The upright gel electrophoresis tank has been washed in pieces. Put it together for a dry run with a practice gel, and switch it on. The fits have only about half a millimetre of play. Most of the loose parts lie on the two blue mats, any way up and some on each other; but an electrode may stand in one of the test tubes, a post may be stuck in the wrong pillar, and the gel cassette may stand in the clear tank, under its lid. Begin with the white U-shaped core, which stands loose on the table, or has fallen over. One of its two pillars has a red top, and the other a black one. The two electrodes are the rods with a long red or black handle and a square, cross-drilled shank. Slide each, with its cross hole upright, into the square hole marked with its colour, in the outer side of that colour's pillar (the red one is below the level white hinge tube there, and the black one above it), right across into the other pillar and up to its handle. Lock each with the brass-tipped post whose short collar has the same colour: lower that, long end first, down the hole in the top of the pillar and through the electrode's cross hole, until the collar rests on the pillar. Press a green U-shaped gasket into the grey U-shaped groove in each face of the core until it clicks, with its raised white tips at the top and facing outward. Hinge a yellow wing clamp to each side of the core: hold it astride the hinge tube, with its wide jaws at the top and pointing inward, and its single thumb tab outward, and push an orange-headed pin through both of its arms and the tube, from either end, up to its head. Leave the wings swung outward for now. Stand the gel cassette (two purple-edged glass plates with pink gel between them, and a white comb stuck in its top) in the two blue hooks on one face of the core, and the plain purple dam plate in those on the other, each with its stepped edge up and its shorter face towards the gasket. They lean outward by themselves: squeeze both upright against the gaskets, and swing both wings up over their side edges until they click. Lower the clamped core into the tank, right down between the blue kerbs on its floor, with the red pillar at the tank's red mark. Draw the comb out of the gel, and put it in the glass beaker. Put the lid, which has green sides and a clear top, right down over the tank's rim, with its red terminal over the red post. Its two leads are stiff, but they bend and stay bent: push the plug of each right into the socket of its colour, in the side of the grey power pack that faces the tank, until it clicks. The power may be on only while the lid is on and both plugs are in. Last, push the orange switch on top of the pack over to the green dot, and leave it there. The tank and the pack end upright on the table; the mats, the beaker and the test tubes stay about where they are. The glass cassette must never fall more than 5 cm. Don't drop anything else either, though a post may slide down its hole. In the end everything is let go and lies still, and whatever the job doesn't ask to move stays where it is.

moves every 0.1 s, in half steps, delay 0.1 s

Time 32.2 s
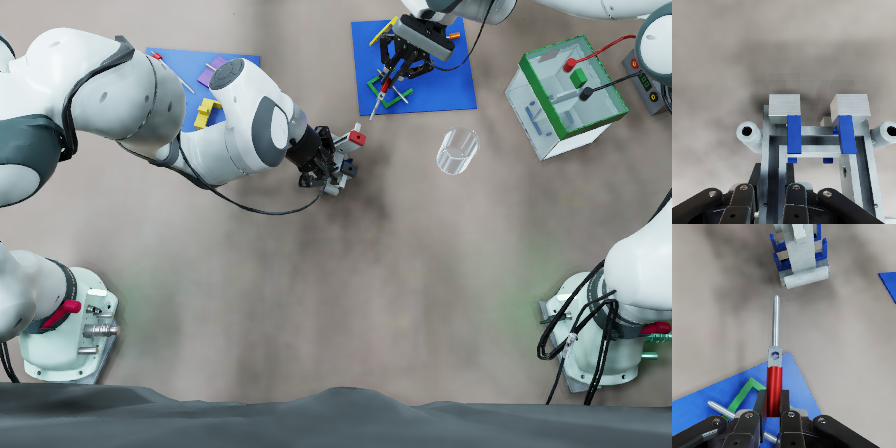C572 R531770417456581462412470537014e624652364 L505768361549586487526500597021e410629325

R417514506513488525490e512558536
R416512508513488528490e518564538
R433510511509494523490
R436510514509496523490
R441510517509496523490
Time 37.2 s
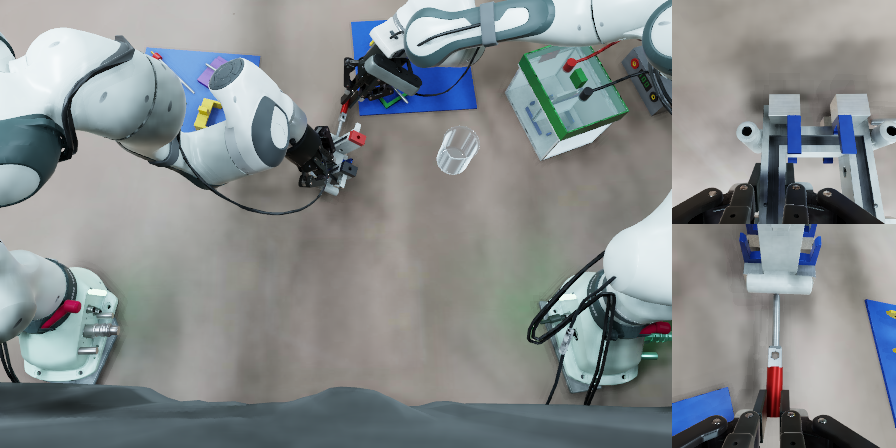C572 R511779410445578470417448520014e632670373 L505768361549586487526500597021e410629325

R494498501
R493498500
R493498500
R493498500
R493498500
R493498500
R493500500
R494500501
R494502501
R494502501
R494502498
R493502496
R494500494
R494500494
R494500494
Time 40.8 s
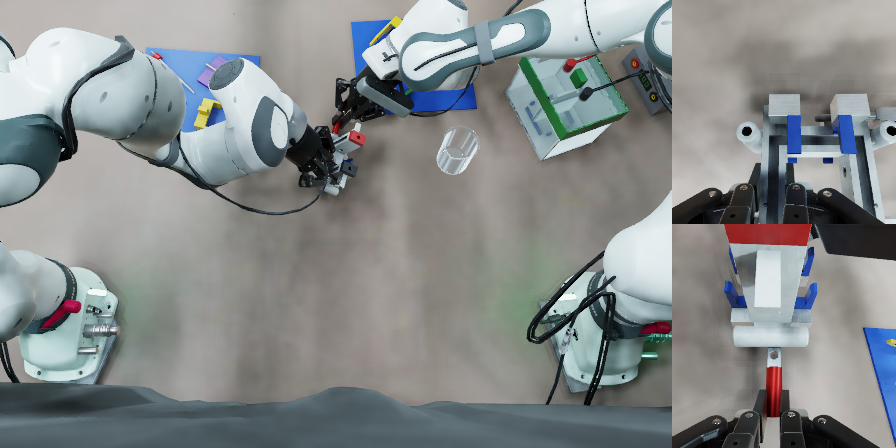C572 R506779398442575468418447523014e632669373 L505768362549586487526500597021e410629325

R506494487508500495490
R508494491508500495490
R507494493505498496490
R508494495505498496490
R508494495505498496490
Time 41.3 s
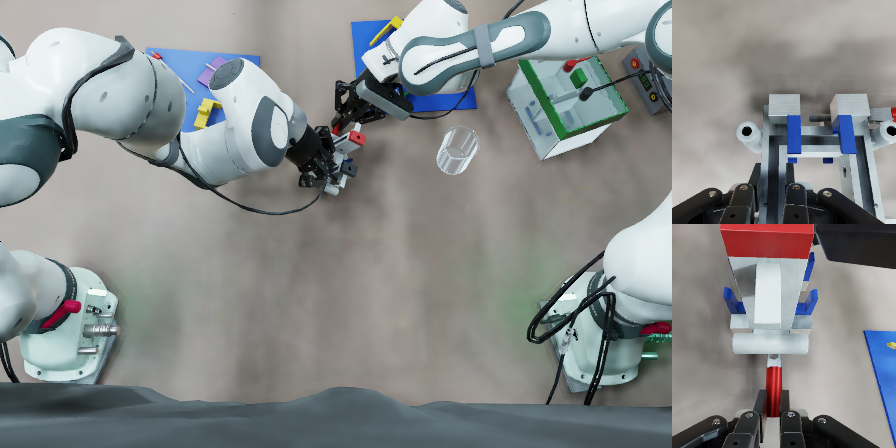C572 R505779396442575469418447523014e632669373 L505768362549586487526500597021e410629325

R508494495505500496490
R508496498
R508498498
R507500500
R506502502
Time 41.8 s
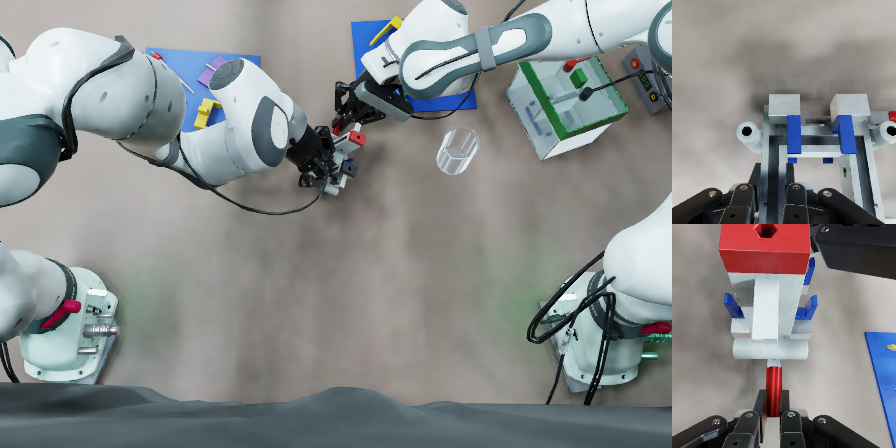C572 R506778395443577470418448522013e632667372 L505768362549586487526500597021e410629325

R505504503
R505506503
R503506502
R502506501
R499504502
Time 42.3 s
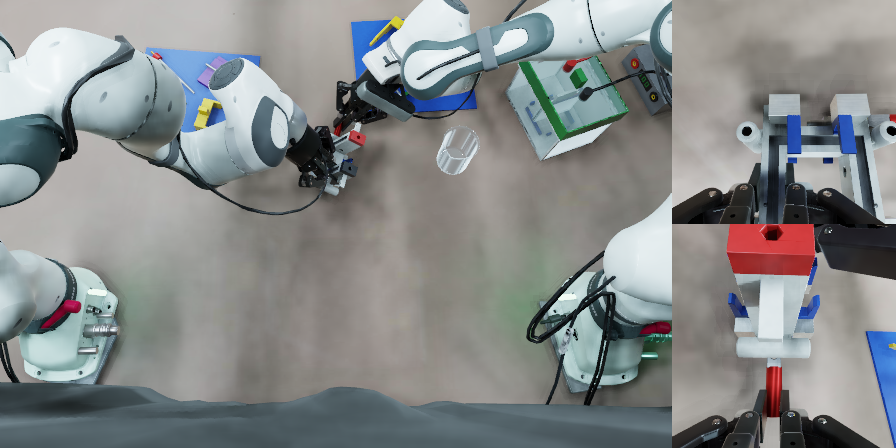C572 R506778396444577470417448522013e632666372 L505768362549586487526500597021e410629325

R497504501
R496502500
R496502500
R496502500
R496502500
R496502500
R496502500
R496502500
R497500498502502501490
R497500498503504499490
hold
R499500494
R500500496
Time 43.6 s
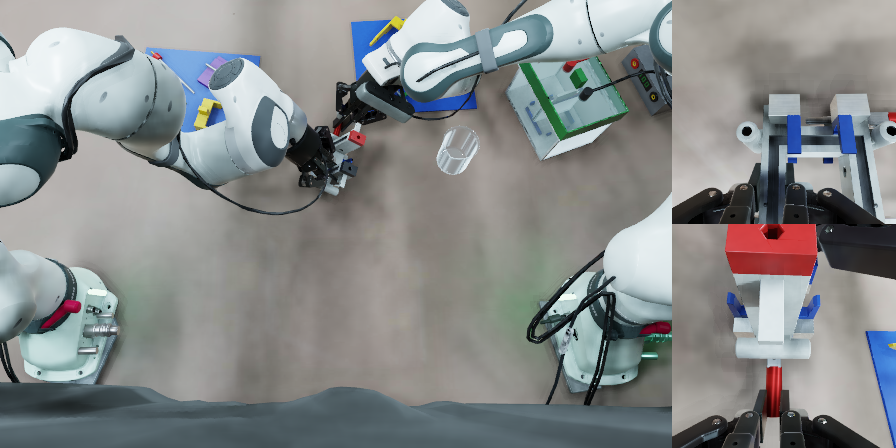C572 R506779395443577471418448522013e632666372 L505768362549586487526500597021e410629325

R502500497
R502498497
R502498497
R503498495
R503496495
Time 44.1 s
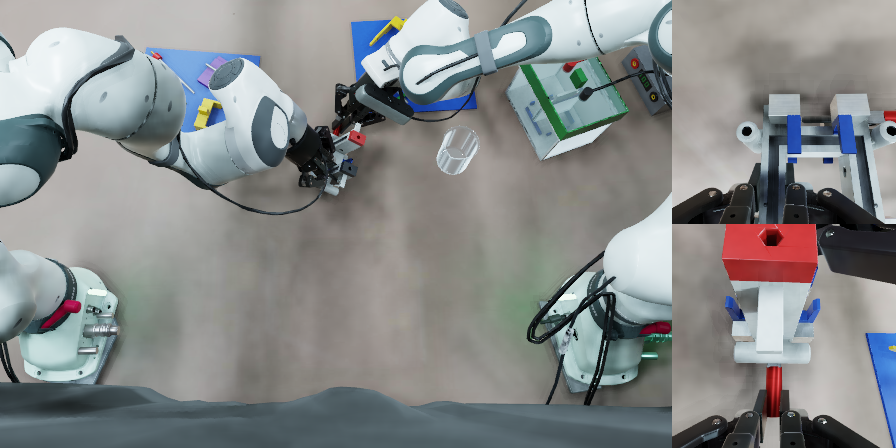C572 R505779395443577471418447522013e632666372 L505768362549586487526500597021e410629325

R506498494
R504498493
R503498492
R502498489
R500498486
R500498481
R500498481
R500498481
R500498481
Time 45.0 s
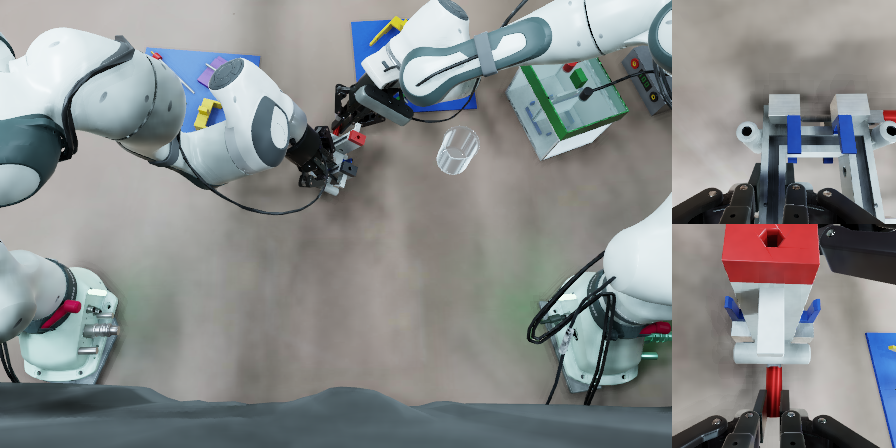C572 R505779395443577472418447522014e632666372 L505768362549586487526500597021e410629325

R500498481
R500498481
R500498481
R500498481
R500498481
R500498481
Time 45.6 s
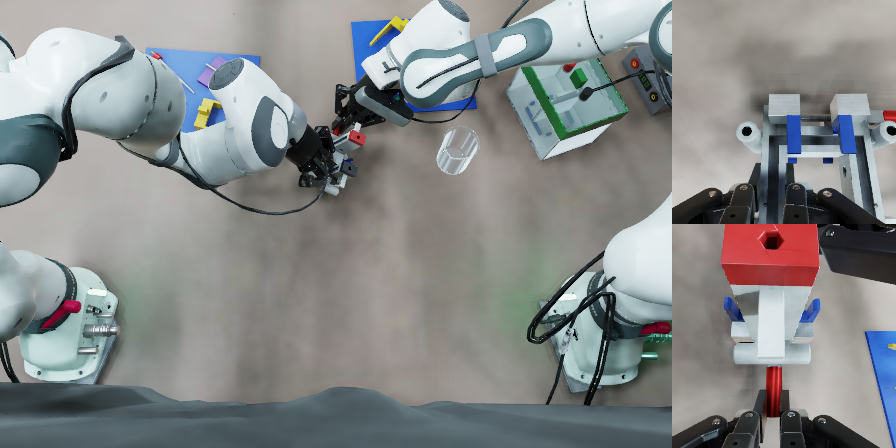C572 R505779395442577473418447523014e632666372 L505768362549586487526500597021e410629325

R500498481
R499498483
R499498483
R498498484
R498498489
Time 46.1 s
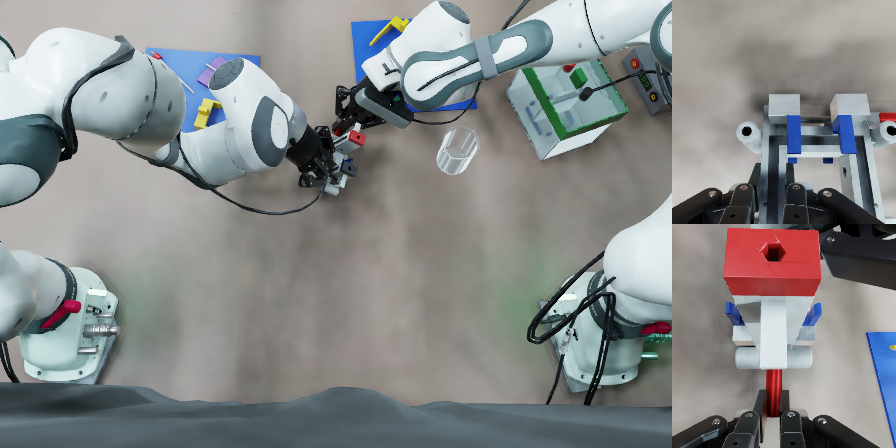C572 R506779393443578473418448523014e632665371 L505768362549586487526500597021e410629325

hold
R505496508
R503496509
R503496509
R503496509
R503496509
R503496509
R503498509
R505498508
R503498507 L497502498
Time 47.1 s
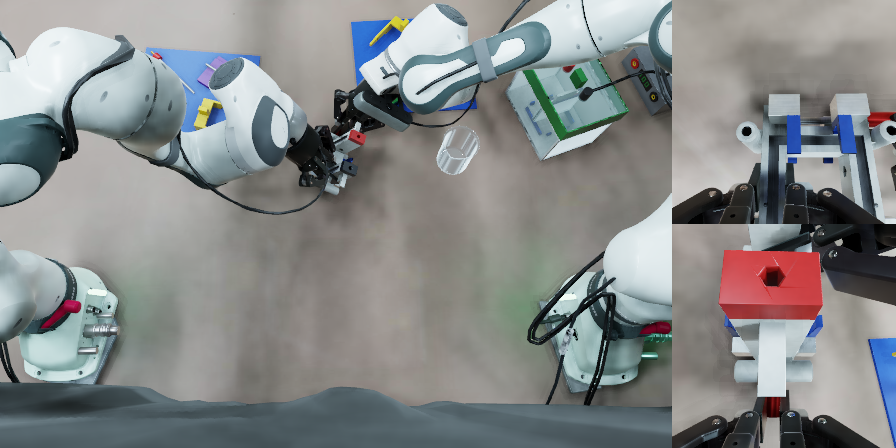C572 R505779391444578472418448523013e631665371 L505768362549586487526500597021e410629325

R502498504 L498502496
R501498503 L498502496
L496502495
L496502495
R499498497 L496502495
R498498492 L496502495
R498498489 L496502495
R496498483 L496502495
R496498483 L496502495
R496498483 L496502495
R496498483 L496502495
R496498483 L496502495
R496498483 L496502495
R496498483 L496502495
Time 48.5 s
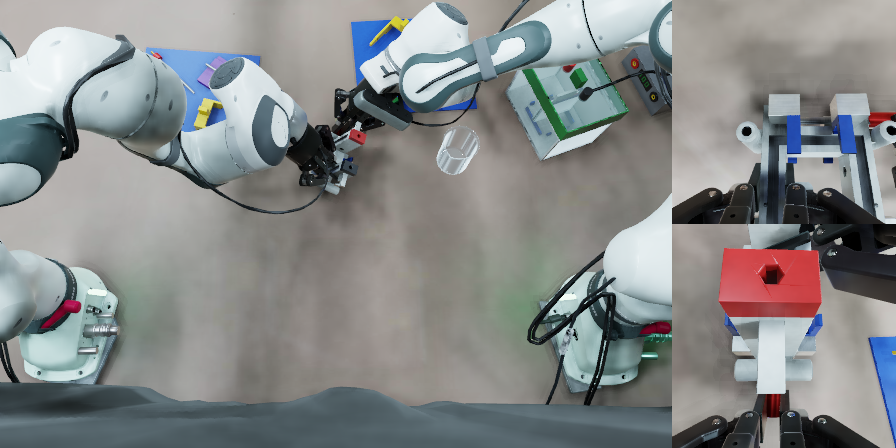C572 R505779392444578472417448523013e631664371 L505768362550586487526499597021e411629325

R497498486 L496502495
R497500493 L496502495
L495502497
L495502497
L495502497
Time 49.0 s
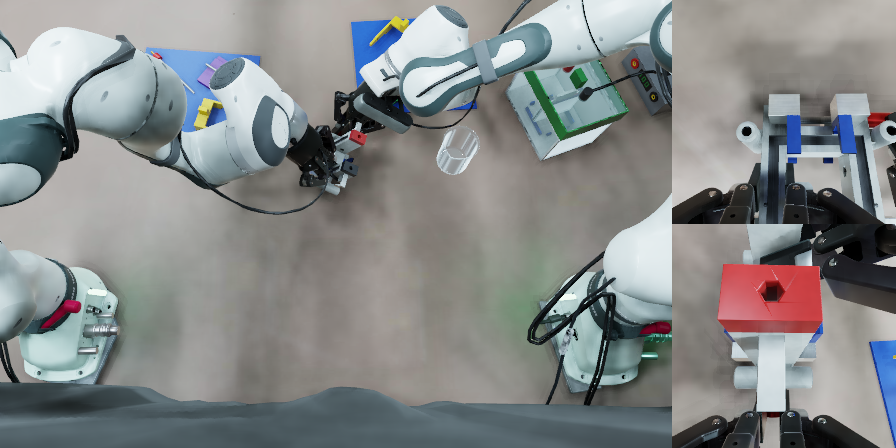C572 R505779390444578472417448523013e631664371 L505768362550586487526499597021e411629325

L495502497
L495502497
L495502497
L495502497
L495502497
L495502497
L495502497
R497500498500500500514 L495502497
R497500498500500500510 L495502497
R497500498500500500510 L495502497
L495502497
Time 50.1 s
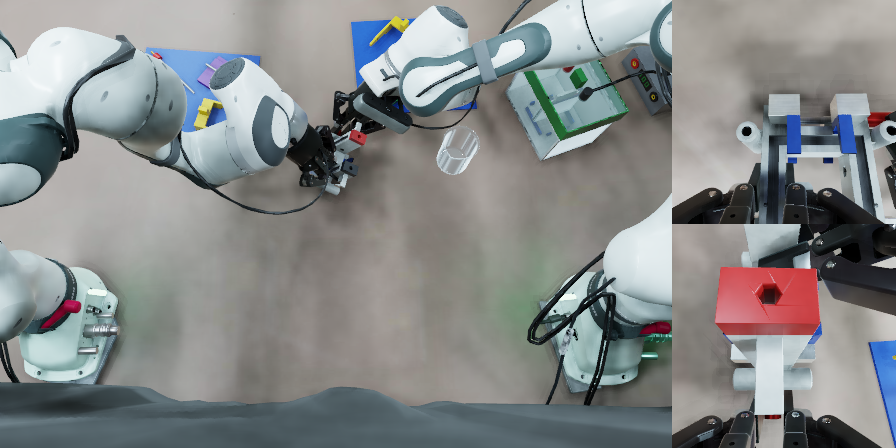C572 R505778389444578472418448523022e631664371 L505768362550586487526499597021e411629325

R506504509 L495502497
R508506510 L494502498
R508506510 L494502498
R508506510 L494502498
R506504509 L494502498
R505502508 L494502498
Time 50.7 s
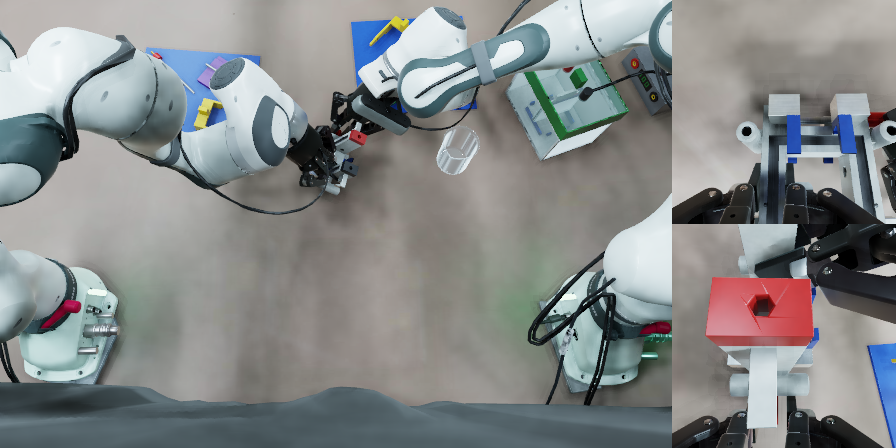C572 R504778389444578472418448523023e631664371 L505768362550586487526500597021e411629325

R503500507 L494502498
R501498506 L494502498
R501498506 L494502498
R500498504 L494502498
L494502498
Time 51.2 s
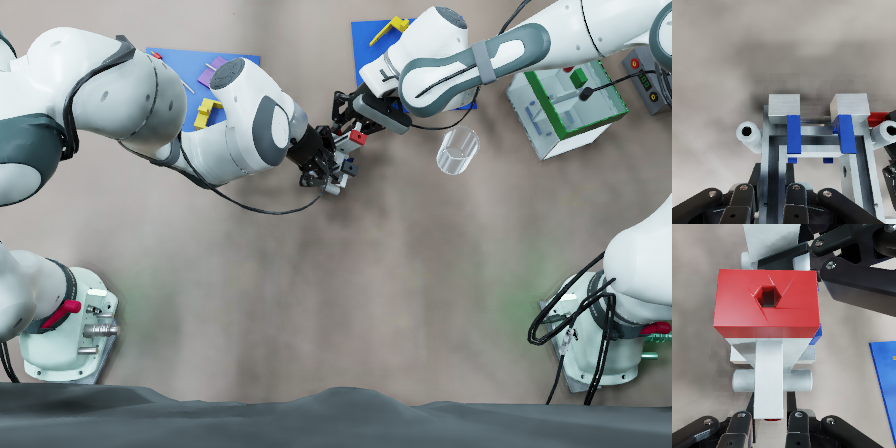C572 R505778390444578472417449523023e631663371 L505768362550586487526500597021e411629325

L494502498
L494502498
L494502498
L494502498
L494502498
L494502498
L494502498
L494502498
L494502498
L494502498
R517478506 L495502497
R533454515 L495502497
R538450515 L495502497
R553444513498510496500 L495502497
R563444505494522494500 L495502497
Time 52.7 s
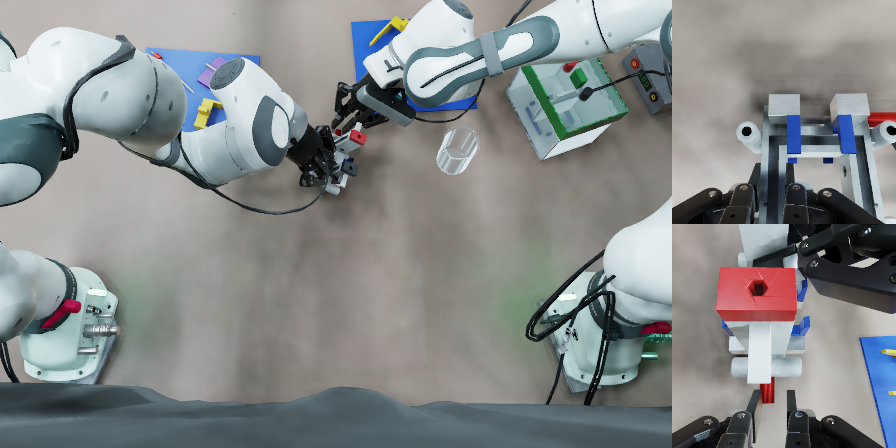C572 R507774393443578473418448524023e634661370 L505768362550586487526500597021e411629325

R565452495490536489500 L495502497
R566456490487544487500 L495502497
R563460488487550487500 L495502497
R563462488487552487500 L495502497
R561462490487552487500 L495502497
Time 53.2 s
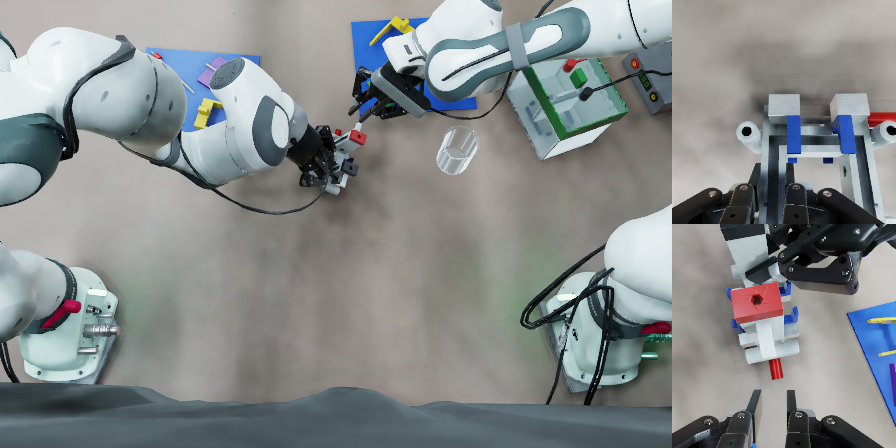C572 R516765395442579480423455545023e640651364 L505768362550586487526500597021e411629325

R563464491488552485500 L495502497
R565464495486554484500 L495496497
R564464496488554485500 L495488497
R550474497493540488500 L494482498499498497490
R537484495498524492500 L493476500497500493490
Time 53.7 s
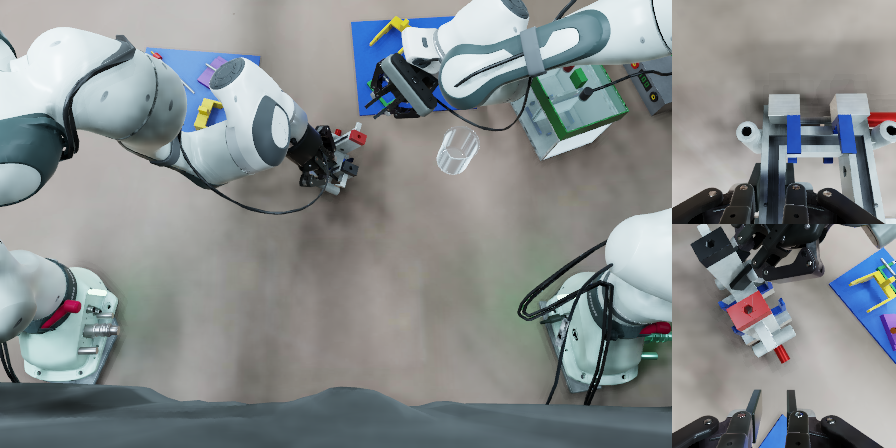C572 R525759395443582490438466571023e641640355 L505768362550586487526500597021e410629325

R524494496499514494500 L489476502495500482490
R514498497499508497500 L482476505492500468490
R508498498500506500500 L477478506490502460490
R507498500 L474478507489502457490
R507498500 L477480506489500457490
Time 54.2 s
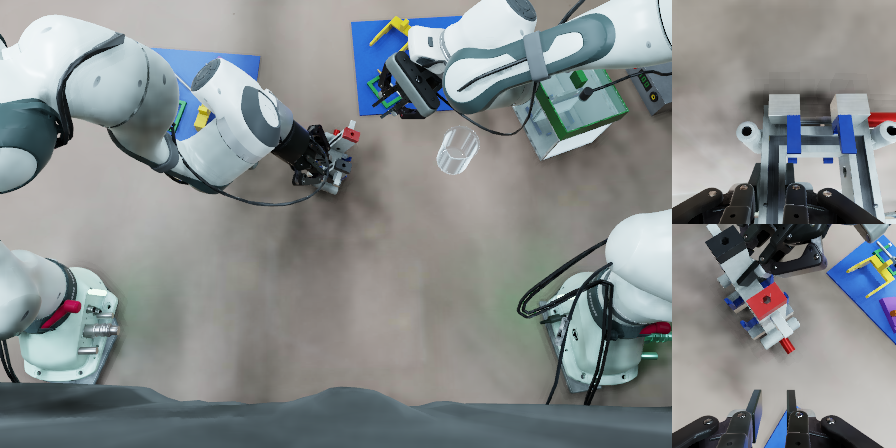C572 R528758395445583493442468575023e640635350 L503768363561578484526500597021e408629329

R506496499 L478480505491500456490
R503496499 L481482504491500456490
L482482505491500456490
L491480503493498467490
L496484502496498476490
